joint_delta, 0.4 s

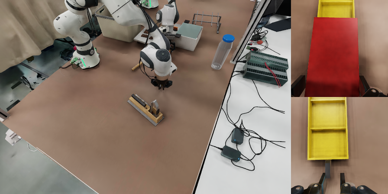R joints -4 36 1 -108 18 138 -126, 607 -512 23, -7 22 -97, 94 33 1, 26. L joints -57 65 2 -66 -17 155 27, 480 -180 10, 15 -40 -91, -94 -35 0, 89. Camera 862 -1147 851, -31 50 -81, 88 48 -3

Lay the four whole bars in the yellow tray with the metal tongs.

R569435418508379446687544 L504399511435507450500500
